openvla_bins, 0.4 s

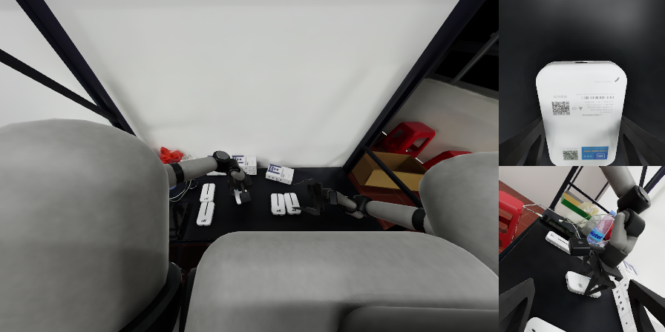R 170 114 521, -100 0 0, 0 -99 16, 79. L -42 132 694, -1 70 71, -96 19 -20, 62. Base. Camera 608, 0 -70 -72

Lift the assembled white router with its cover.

128 128 128 128 128 128 227 133 118 105 120 136 112 162 128 128 128
